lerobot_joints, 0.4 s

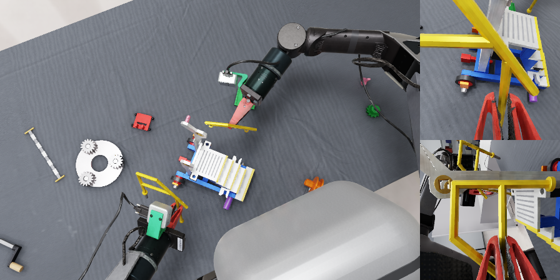R joints 24 143 -91 64 -62 -6, 382 -75 214, -44 86 -25, 14 -21 -97, 7. L joints -4 114 -19 78 56 -67, 263 133 169, 47 -64 -61, -70 -69 19, 7. Camera 217 68 923, 21 -10 -97, -44 -90 0
{"right_j1.pos": 23.8, "right_j2.pos": 142.6, "right_j3.pos": -91.1, "right_j4.pos": 63.9, "right_j5.pos": -62.1, "right_j6.pos": -5.7, "right_grip.pos": 8, "left_j1.pos": -3.9, "left_j2.pos": 114.0, "left_j3.pos": -18.8, "left_j4.pos": 78.5, "left_j5.pos": 55.8, "left_j6.pos": -66.6, "left_grip.pos": 7}

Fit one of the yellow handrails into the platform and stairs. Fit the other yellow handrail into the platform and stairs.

{"right_j1.pos": 21.6, "right_j2.pos": 143.0, "right_j3.pos": -90.4, "right_j4.pos": 70.5, "right_j5.pos": -62.6, "right_j6.pos": -9.6, "right_grip.pos": 0, "left_j1.pos": 0.3, "left_j2.pos": 117.3, "left_j3.pos": -18.8, "left_j4.pos": 86.4, "left_j5.pos": 53.9, "left_j6.pos": -64.5, "left_grip.pos": 0}
